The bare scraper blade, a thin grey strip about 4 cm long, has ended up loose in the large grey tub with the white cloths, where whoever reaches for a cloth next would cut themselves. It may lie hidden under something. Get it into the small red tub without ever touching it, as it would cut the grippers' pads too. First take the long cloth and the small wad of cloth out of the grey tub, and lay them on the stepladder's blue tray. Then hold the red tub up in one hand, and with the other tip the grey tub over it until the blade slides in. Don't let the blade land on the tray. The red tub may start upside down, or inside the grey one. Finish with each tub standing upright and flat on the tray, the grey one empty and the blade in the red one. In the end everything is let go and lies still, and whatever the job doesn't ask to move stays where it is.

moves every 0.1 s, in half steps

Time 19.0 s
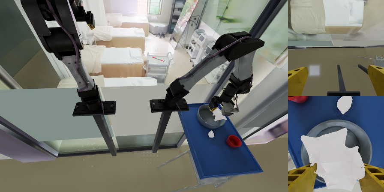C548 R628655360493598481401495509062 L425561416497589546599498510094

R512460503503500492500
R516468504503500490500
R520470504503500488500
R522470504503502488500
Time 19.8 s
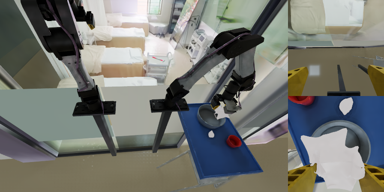C548 R629650360497598481400498509062 L425561416497589546599498510094

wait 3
R504502480
R504504460
R504508418
R501512386502496500500
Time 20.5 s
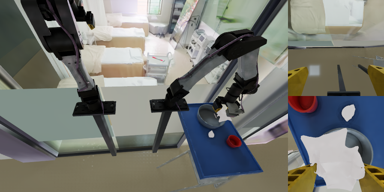C548 R630651352497598482401499512062 L425561416497589546599498510094

R500518361502494502500
R501520351502488502500
R504524354502484502500
R506528354502480502500
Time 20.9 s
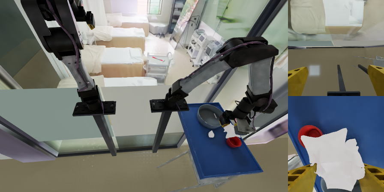C548 R630651327498598482401500514062 L425561416497589546599498510094

R512536355502480502500
R508542354504478504500
R506546356504476504500
R506548358504476504500
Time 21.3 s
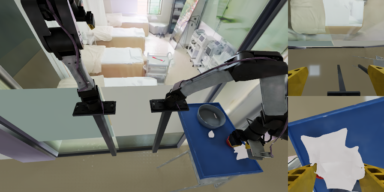C548 R632654300500598482401502511062 L425561416497589546599498510094

R503560366504472504500
R502574374501468506500
R495590447503472508500
R490600515503476508500
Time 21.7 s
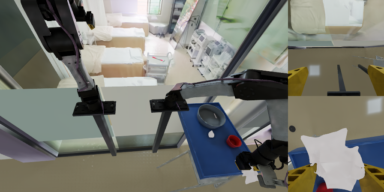C548 R632661280501598481400501503062 L425561416497589546599498510094

R489592575503482506500
R492586602504486504500
R495580594502492502500
R499574574
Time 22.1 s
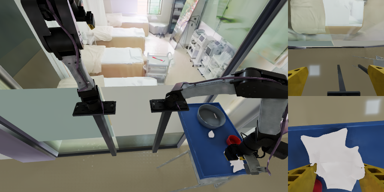C548 R631670295499599483400498494062 L425561416497589546599498510094

R499566546
R495566534
R488560525
R482558522
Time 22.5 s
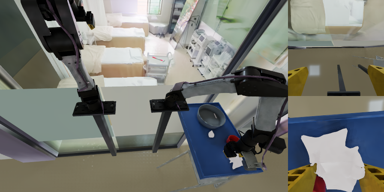C548 R633672298502598481400501495062 L425561416497589546599498510094

R478556520501502506515
R478556518501502506515
R478550518503502506510
R480540516501500506500
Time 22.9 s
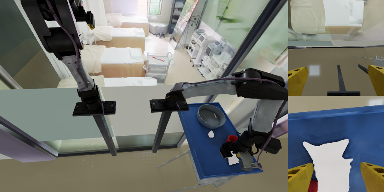C548 R631676299501598482400500496076 L425561416497589546599498510094

R485528513
R491516507
R496506502
hold
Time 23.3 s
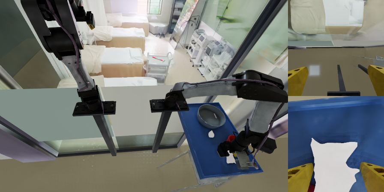C548 R630679301500598482400499496076 L425561416497589546599498510094

hold
hold
hold
hold
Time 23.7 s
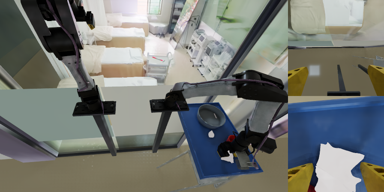C548 R630679300500598482400499496076 L425561416497589546599498510094

hold
hold
hold
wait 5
R502482502
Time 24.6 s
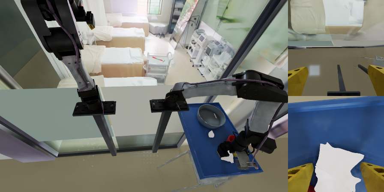C548 R630679300500598482400499496076 L425561416497589546599498510094

R501464506
R507436513502506498500
R516406520502510496500
R547396533507530489500
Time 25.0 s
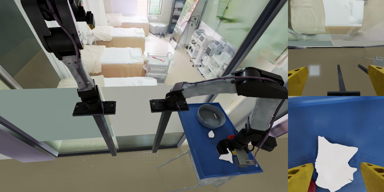C548 R629674303497599484400497499076 L425561416497589546599498510094

R568404549512548485500
R580428568519562488507
R583442578525570488507
R571456573525568492500
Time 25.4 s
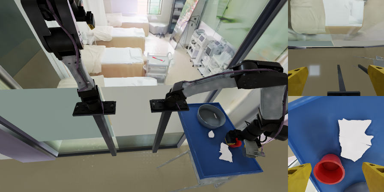C548 R642664311501599489403504523083 L425561416497589546599498510094

R550476565524566498500
R521504550522550504500
R506520539517536508500
R497516526514522505500
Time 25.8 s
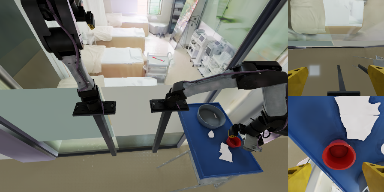C548 R647665317499600496411501545083 L425561416497589546599498510094

R502504516510512503500
R509492511506506499500
R511490509506504499500
R511490507506502499500
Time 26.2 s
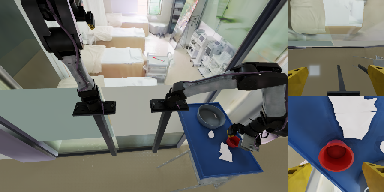C548 R646665318498600497412499548083 L425561416497589546599498510094

R511490507
R507494507
R501498506
R497502506
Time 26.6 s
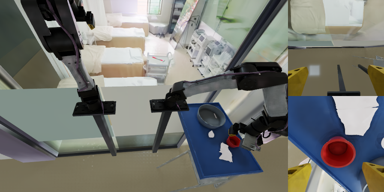C548 R647664318498600499413499549083 L425561416497589546599498510094

hold
hold
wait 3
R500516500
R498534502
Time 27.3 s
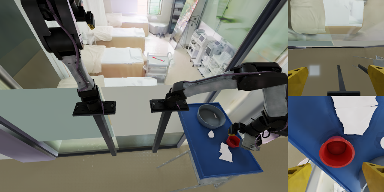C548 R647665319498600500413498548083 L425561416497589546599498510094

R498554502
R500566500
R502560498
R506546497
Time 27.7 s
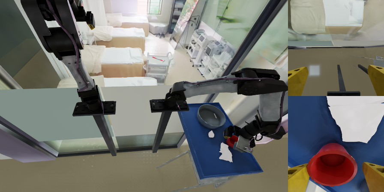C548 R645675320495600501413495548083 L425561416497589546599498510094

R511522495497500494500
R515506493497500492500
R515498493497500494495
R510496497496500496495
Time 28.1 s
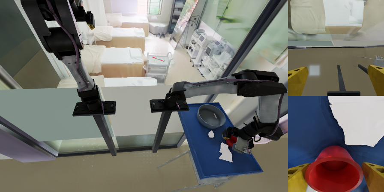C548 R646677319497600500413497548080 L425561416497589546599498510094

R506496497498500496493
R506498497498500496493
R504498496498500498493
R502498498498500498493
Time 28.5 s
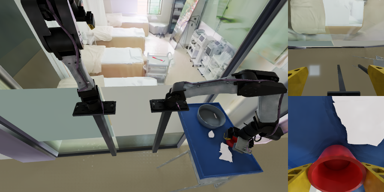C548 R647677319498600500412498548070 L425561416497589546599498510094

R500498498498500500493
R498498498500500500493
R498498498500500500493
R498498498500500500495
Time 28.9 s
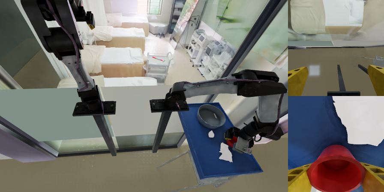C548 R647677319498600500412499548068 L425561416497589546599498510094

R498478498500500500506
R496458498
R479422492500506500500
R461386484498512500500
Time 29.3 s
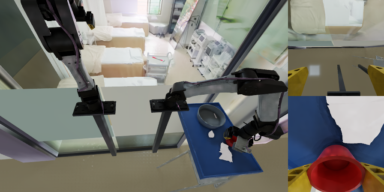C548 R644674320497600500413497549068 L425561416497589546599498510094

R425390468498524498500
R394412451498534498500
R365466441498538500500
R359506438498540500500
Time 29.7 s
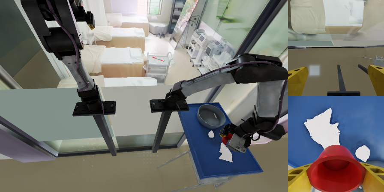C548 R626662314496600501422496562068 L425561416497589546599498510094

R377534446496534496500
R401546448495532493500
R446548453491522489500
R480550458491512487500
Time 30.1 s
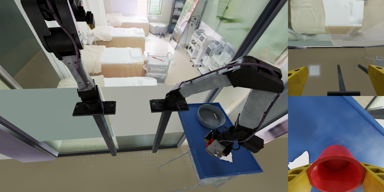C548 R607670308495600503434495575068 L425561416497589546599498510094

R501550470491504489500
R499550488496500496500
R496534496
R496518496
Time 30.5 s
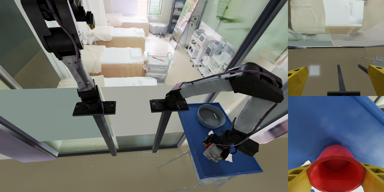C548 R608676306499600500435499576068 L425561416497589546599498510094

R496508496
R496506498
R494506499
R492506501
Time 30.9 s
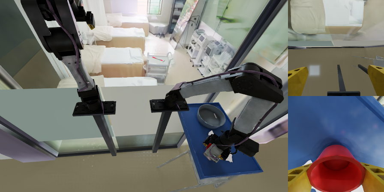C548 R608676306499600500435500576068 L425561416497589546599498510094

R492506501
R494504501500498502518
R496504500500498502518
R496502498500500500512
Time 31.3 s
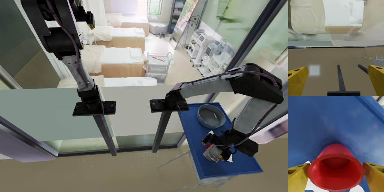C548 R608677306499600500434499575085 L425561416497589546599498510094

hold
hold
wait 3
R500480502 L518504502498506496500
R500458502 L534508503499512494500
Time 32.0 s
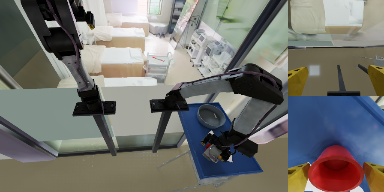C548 R607677306498600500434499575085 L426561416498589546600498510094

R503416508500496502500 L572516503495526485500
R511374509500492500500 L606522502494538479500
R531378537502470502493 L639526492491550471500
R539406576507446507493 L657528479487556467500
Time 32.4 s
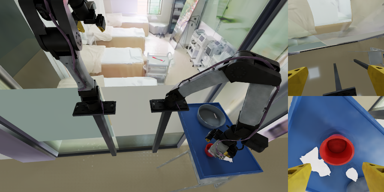C548 R609662308499600500429500571081 L442564418514590542599490489094

R542448609511426513490 L665526462483560464500
R541466617511418515494 L666524448482562462500
R546468607507418511490 L662520429479562464500
R551468599503416506493 L655520417477562464500
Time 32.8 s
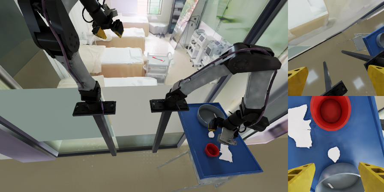C548 R616659327492600502407491535069 L469569411540588525587472459094

R551472597502416504490 L648516402475562465500
R547478597499416506494 L639512391475562467500
R547482597497414506490 L630506380473562469500
R545488599497414506493 L621504371473562471500
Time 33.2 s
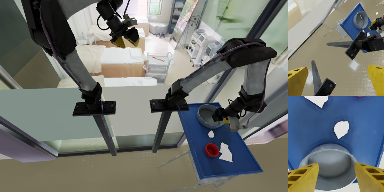C548 R625656344491600498401491491056 L492573395554584497564456437094

R542490603498414504490 L608502364472562473500
R540490604498414504494 L598504357470562475500
R542492607498414502490 L585504352470562477500
R544492609498414502493 L575506347470562479500
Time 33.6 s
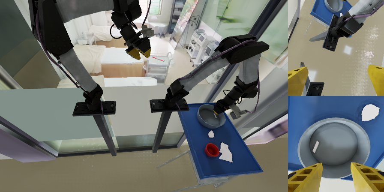C548 R631656362492599493415490449044 L508575371555576467535443426094

R539494610500416500490 L564510343470564483500
R537496610502416500493 L556514341471564485500
R527516591502428502492 L548522342475564488500
R523536575504440502500 L542526341479564488500
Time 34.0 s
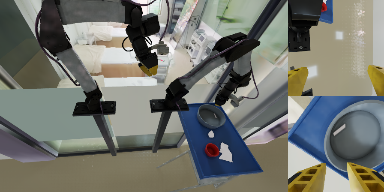C548 R636658379496600492442491419033 L517580345541569441503434425094

R512546541502462502500 L541538349487562487500
R508546519502478500500 L545546354495558485500
R513524511502490496500 L559562369506550482500
R519506512503494494500 L574572381512544477500
